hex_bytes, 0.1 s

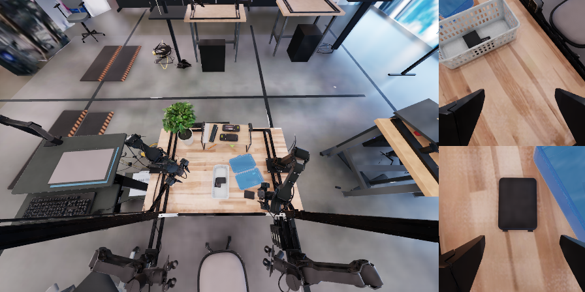R 287 984 68, -40 91 8, 17 -2 99, 72. L -234 819 174, 47 83 -29, -52 0 -86, 72. Camera 1051, -1 90 44, 100 1 0

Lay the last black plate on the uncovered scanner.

7FF7FA81380080080016880080080080080080015B
